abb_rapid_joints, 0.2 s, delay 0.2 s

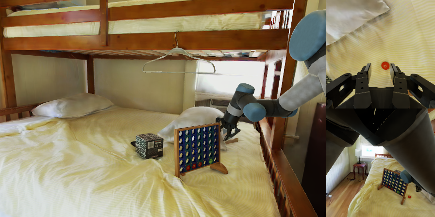R joints -220 -56 94 -150 -81 47, 673 -336 153, 39 -12 -91, -92 -11 -38, 35. Camera 187 589 484, 70 -69 -19, -69 -72 3
MoveAbsJ [-219.8,-56.5,93.8,-149.7,-81.0,46.9], vmax, fine, tool0;
g_MoveTo 35.5;

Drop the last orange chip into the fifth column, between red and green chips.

MoveAbsJ [-217.2,-45.2,81.0,-131.2,-81.2,68.9], vmax, fine, tool0;
